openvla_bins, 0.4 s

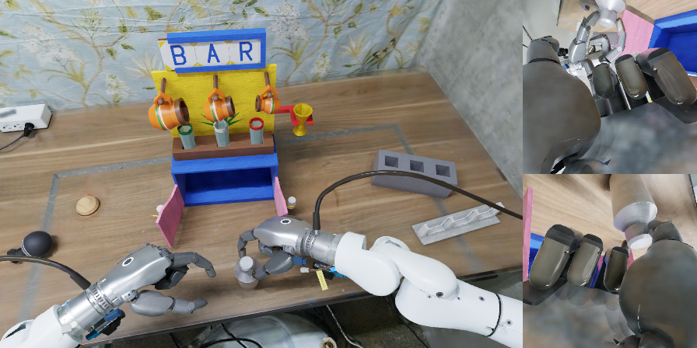R -26 191 713, -44 68 58, 37 73 -57, 30, tips -53 -141 235, -53 -183 237, -22 -139 139, -2 -145 133, 13 -153 127. L -101 205 605, 78 41 46, 24 -89 38, 38, tips -54 146 218, -55 196 219, -21 150 135, -3 156 125, 14 163 110. Camera 793, 0 -58 -82

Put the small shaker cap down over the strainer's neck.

129 127 128 130 128 128 132 125 134 129 126 123 129 128 128 128 128 128 128 128 128 128 132 129 148 117 122 106 213 122 113 128 120 147 128 128 128 128 128 128 128 128 128 128
